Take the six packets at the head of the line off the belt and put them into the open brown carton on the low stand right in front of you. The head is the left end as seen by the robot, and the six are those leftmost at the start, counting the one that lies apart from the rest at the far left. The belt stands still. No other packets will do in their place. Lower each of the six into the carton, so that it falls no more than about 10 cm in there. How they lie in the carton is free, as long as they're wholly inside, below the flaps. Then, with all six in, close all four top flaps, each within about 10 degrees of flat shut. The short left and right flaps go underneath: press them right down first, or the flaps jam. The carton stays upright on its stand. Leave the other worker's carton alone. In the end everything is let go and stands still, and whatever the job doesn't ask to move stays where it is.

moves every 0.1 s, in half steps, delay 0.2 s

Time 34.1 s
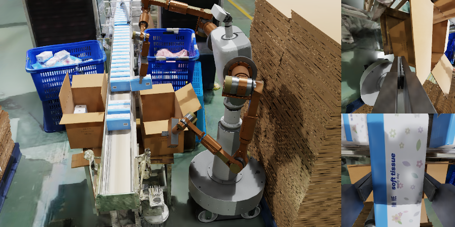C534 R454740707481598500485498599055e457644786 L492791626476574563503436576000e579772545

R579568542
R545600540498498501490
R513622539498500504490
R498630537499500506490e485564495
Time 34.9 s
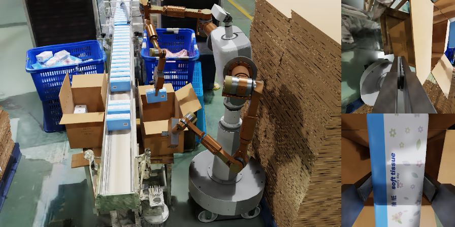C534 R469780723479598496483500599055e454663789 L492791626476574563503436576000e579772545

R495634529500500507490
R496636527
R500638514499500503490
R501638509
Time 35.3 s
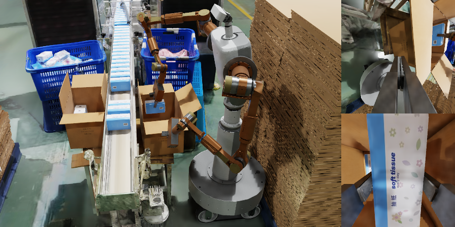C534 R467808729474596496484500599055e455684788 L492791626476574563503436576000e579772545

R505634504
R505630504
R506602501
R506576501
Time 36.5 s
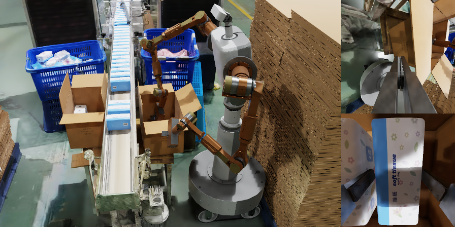C534 R467850730473596496484500599069e463714783 L492791626476574563503436576000e579772545

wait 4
R500484500
R500466500
R498428501
R500398500
R495378496
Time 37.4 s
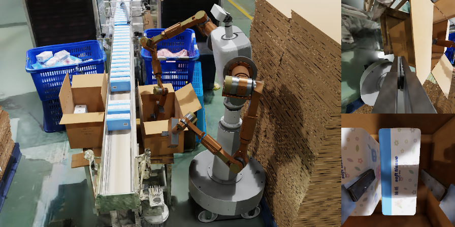C534 R467844730473596495483500599069e461710784 L492791626476574563503436576000e579772545

R494370494
R492368484
R493370474
R493372459501500502494
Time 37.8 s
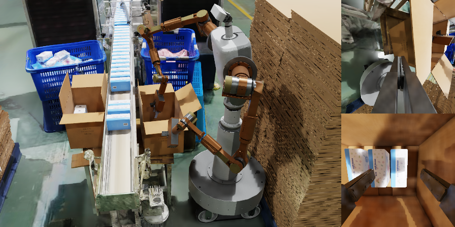C534 R467816729473596496484500599069e456691786 L492791626476574563503436576000e579772545

R493376452501500502494
R491376449500500500495
R491376449
R491376449
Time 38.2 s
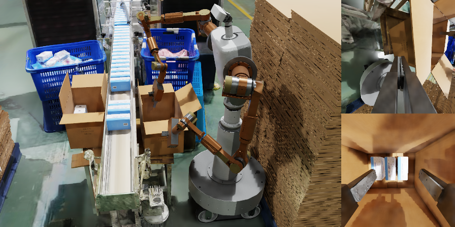C534 R466789720473596497484499599063e453672784 L492791626476574563503436576000e579772545

R493376448
R479382442496500500500
R465390437493500500500
R435416432486502500500
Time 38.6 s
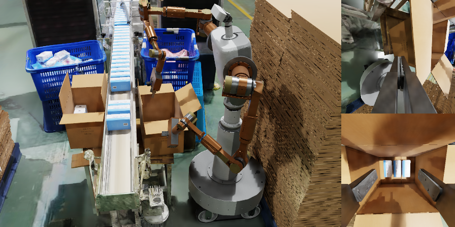C534 R465764708474596495483500599062e454656781 L492791626476574563503436576000e579772545

R410440427480504499500
R395468429476506496500
R390484432475506497500
R388494436473506496500
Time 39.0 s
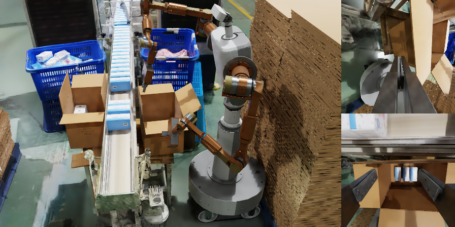C534 R447750693474595483485514598062e455651783 L492791626476574563503436576000e579772545

R388498436473506496500
R396508441479506497500
R403516445487504499500
R434518459
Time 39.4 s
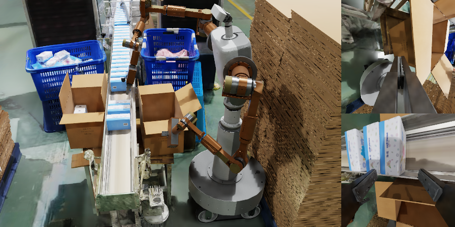C534 R423750680475591468489531595062e454659783 L492791626476574563503436576000e579772545

R461516475
R484510489
R498504497
hold
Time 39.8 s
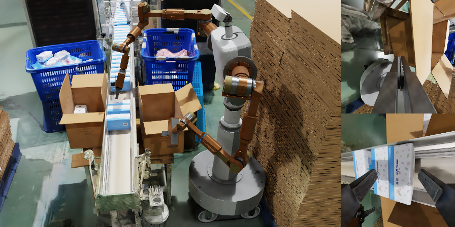C534 R413753674475591466490533594062e453665778 L492791626476574563503436576000e579772545

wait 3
R501514502
R505530504499498498500
R509544506
R510552508
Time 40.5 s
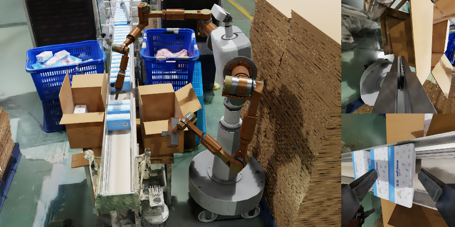C534 R414755674476591465490534594062e453667778 L492791626476574563503436576000e579772545

R510542505
R512530504
R505512523
R499504543
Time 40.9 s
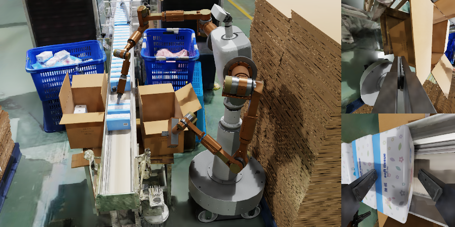C534 R415763674476590464490535593062e453670780 L492791626476574563503436576000e579772545

R496502553
R496502553
R494488535
R492474517
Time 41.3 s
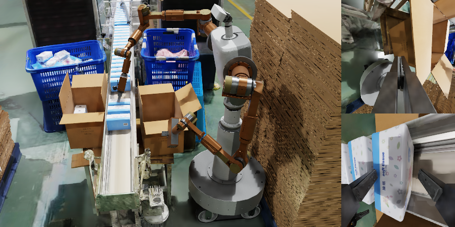C534 R415762682476590463490536593062e453669785 L492791626476574563503436576000e579772545

R494468499514500500505
R497464488525500503505
R507468470539498506515
R513478468552498507513
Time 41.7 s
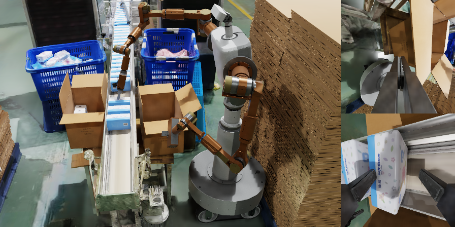C534 R414758685476593473490525596066e453665780 L492791626476574563503436576000e579772545

R513486468541498505508
R509490477525500503505
R505496492511500502500
hold
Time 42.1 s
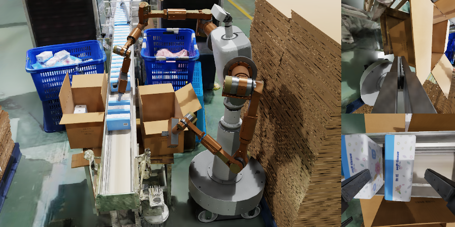C534 R416755680473596501489496599084e454659759 L492791626476574563503436576000e579772545

hold
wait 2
R495508503500506500500
R491518508500510500500
R493536507500508500500
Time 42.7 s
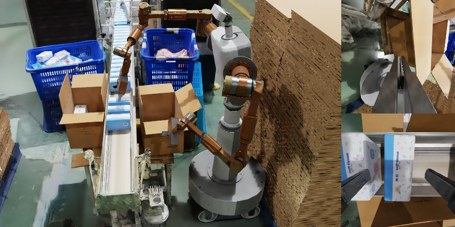C534 R416755680472596502490495599084e454660756 L492791626476574563503436576000e579772545

R499552506
R502548503
R501536502
R500518500500500500460
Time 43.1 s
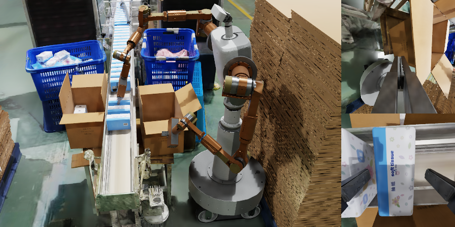C534 R415764682472596504494494600084e454664756 L492791626476574563503436576000e579772545

R500506500500500500460
R500500500500500500460
R500500500500500500460
R500500500500500500460
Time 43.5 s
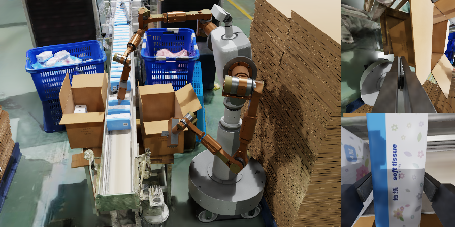C534 R415766681473596503494495600055e454666755 L492791626476574563503436576000e579772545

R500500500500500500460
R500488500
R502476499
R501446497
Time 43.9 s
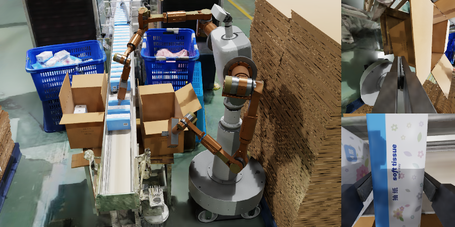C534 R415766682473596504494494600055e454664755 L492791626476574563503436576000e579772545

R500420496
R498410494
R498410494
R500434496
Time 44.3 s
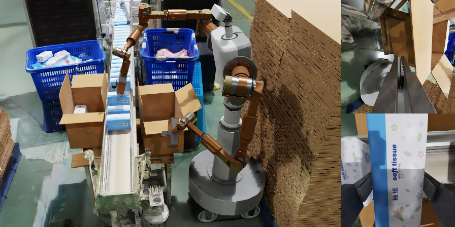C534 R415752681472596504494494600055e454658756 L492791626476574563503436576000e579772545

R499460498
R499482498
hold
hold
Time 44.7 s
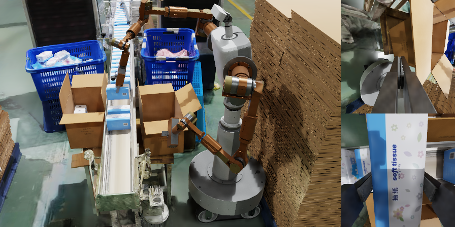C534 R415742681472596504494494600055e455652757 L492791626476574563503436576000e579772545

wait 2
R516500506
R532500513499498498490
R567496526498496497490
R594496540498494497490
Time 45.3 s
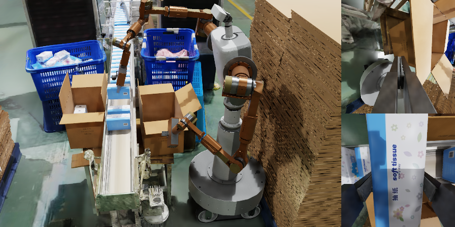C534 R418742681473596503493495600055e455651760 L492791626476574563503436576000e579772545

R613494547500494496490
R618494551500494496490
R621494548498492497490
R622494550498492497490
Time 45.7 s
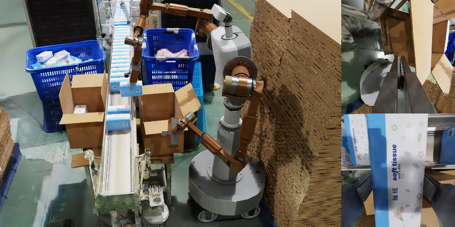C534 R441741690476597501489496599055e456646769 L492791626476574563503436576000e579772545

R619504552497494495490
R615514554497494495490
R587548554499494498490
R557576552
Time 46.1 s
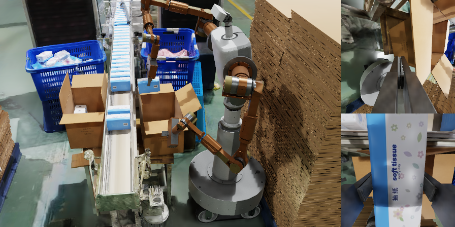C534 R467742701479598498485499599055e456644777 L492791626476574563503436576000e579772545

R521606548498498501490
R498622542
R487628539499500503490e487570501
R487628539500500504490e489570498
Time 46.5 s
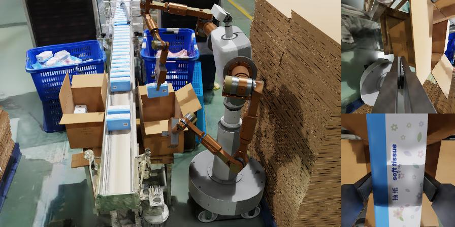C534 R473762711478597496482500598055e455652779 L492791626476574563503436576000e579772545

R489626538500500504490
R492630536499500506490
R496632527
R497634518
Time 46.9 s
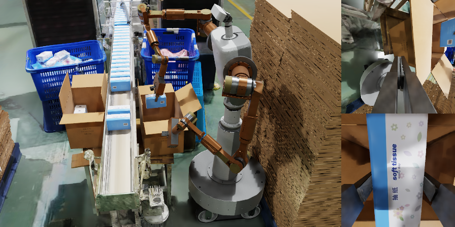C534 R470785718474597496483500599055e453667780 L492791626476574563503436576000e579772545

R499630510
R505626504
R506600501
R506574501
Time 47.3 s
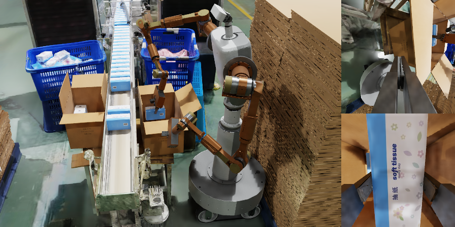C534 R468815721473596495483500598055e454688779 L492791626476574563503436576000e579772545

R503552501
R500540500
R500520500501500502514
R502506499501500502514
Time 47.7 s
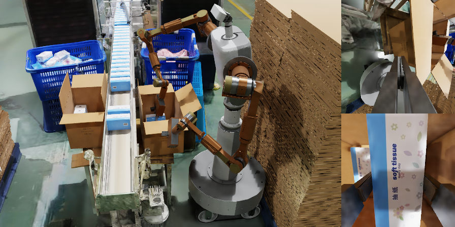C534 R469828721474596495483500599055e456699777 L492791626476574563503436576000e579772545

R503500501500500500510
hold
hold
hold
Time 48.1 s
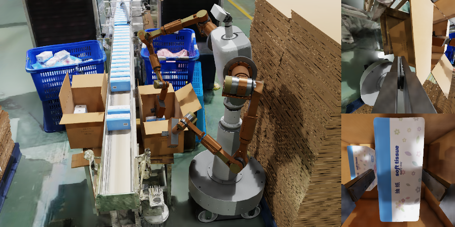C534 R469828721473596496482499598069e456700776 L492791626476574563503436576000e579772545

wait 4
R500484500
R500466500
R497442499
R496426498498502501500
R494412480
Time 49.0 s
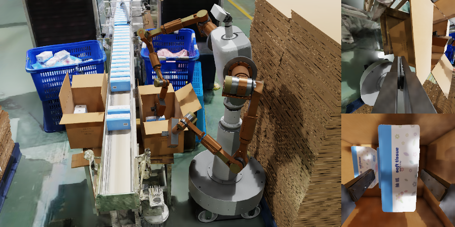C534 R469822721473596496482499598069e455695777 L492791626476574563503436576000e579772545

R495402465
R492390450500500500510
R492380443500500500510
R492376439498500501508
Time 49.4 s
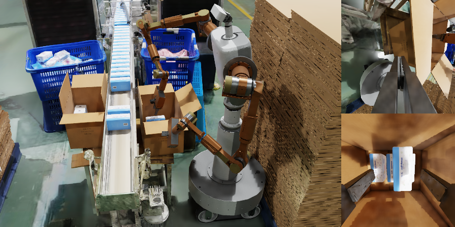C534 R468802715473596496484499599076e453681776 L492791626476574563503436576000e579772545

R493378440498500501505
R491378442
R491378442
R478384436
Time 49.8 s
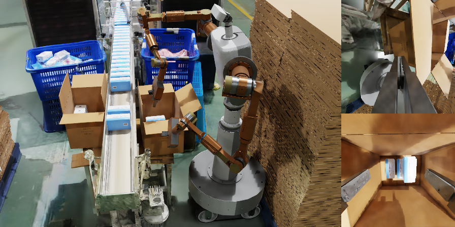C534 R467780704473596496484500599084e452666771 L492791626476574563503436576000e579772545

R466392429
R438418421503502501500
R417444418504504500500
R402472420503506501500
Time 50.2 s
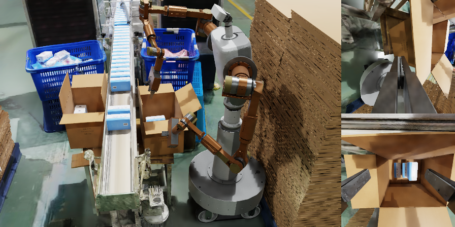C534 R459755688473596496484499599084e454652763 L492791626476574563503436576000e579772545

R397490424503506501500
R393498426503504501500
R393502426504504500500
R401510430
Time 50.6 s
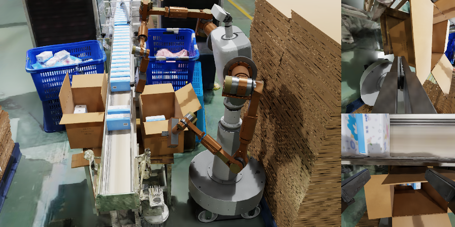C534 R437751672472596500487496599084e456654751 L492791626476574563503436576000e579772545

R409520432503504501500
R437522453
R466518469
R485510488
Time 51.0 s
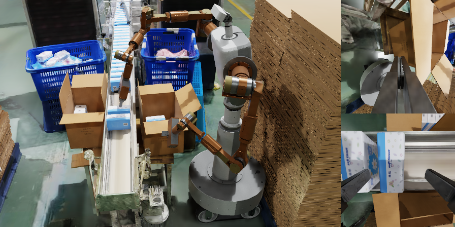C534 R418754659471596503490494599084e459661738 L492791626476574563503436576000e579772545

R496502498
hold
hold
R504514502
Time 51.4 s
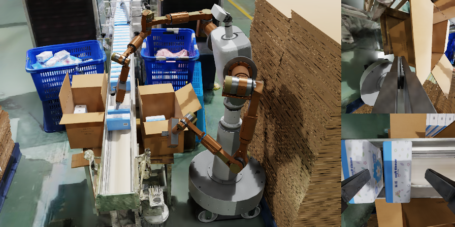C534 R416755658472596503490494599084e460664734 L492791626476574563503436576000e579772545

R509528504
R507544503
R502556503
R502550503
R502538503
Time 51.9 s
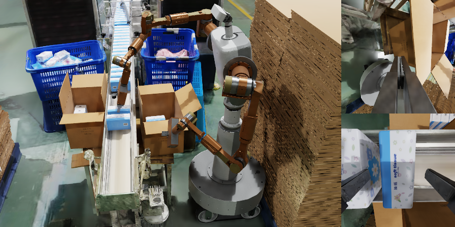C534 R418763658472596503490494599084e460668734 L492791626476574563503436576000e579772545

R501520502500500500460
R500506500500500500460
R500500500500500500460
R500500500500500500460
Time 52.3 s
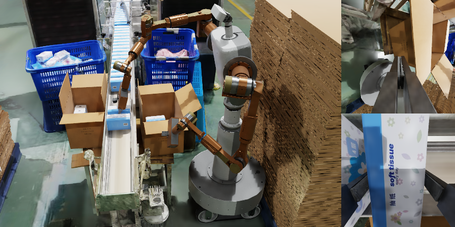C534 R418768659473596503490494599055e460671733 L492791626476574563503436576000e579772545

R500500500500500500460
R500500500500500500460
R500486500
R499472498
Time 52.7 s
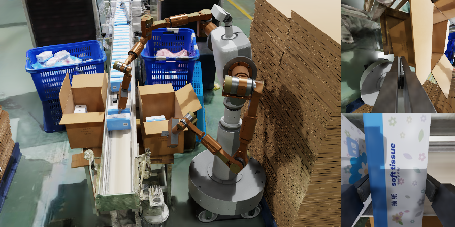C534 R418768659472596503490494599055e460671733 L492791626476574563503436576000e579772545

R500442496
R500416496
R498404494
R500404496
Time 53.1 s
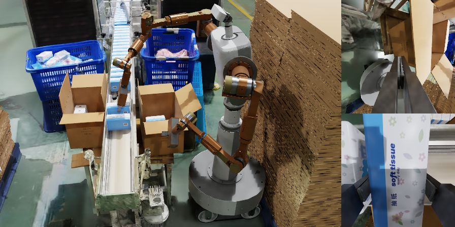C534 R418757658472596503490494599055e460665734 L492791626476574563503436576000e579772545

R500430496
R498456497
R499482498
R500496500
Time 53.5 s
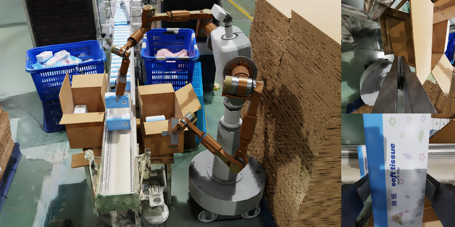C534 R418743657472596503490494599055e460657735 L492791626476574563503436576000e579772545

hold
hold
R516500506
R532500513
R566498529497498499490
